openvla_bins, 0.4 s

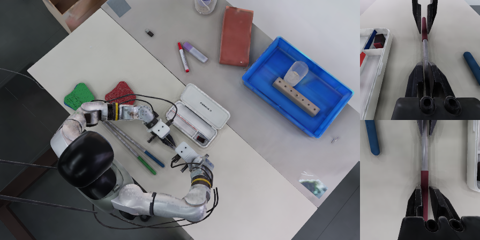R 37 160 1416, -23 3 97, 70 -69 19, 12. L -31 97 1434, 63 72 30, -70 69 -19, 7. Camera 1431, 1 -25 -97

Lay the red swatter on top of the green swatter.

126 127 129 127 127 121 16 128 128 128 128 128 128 2
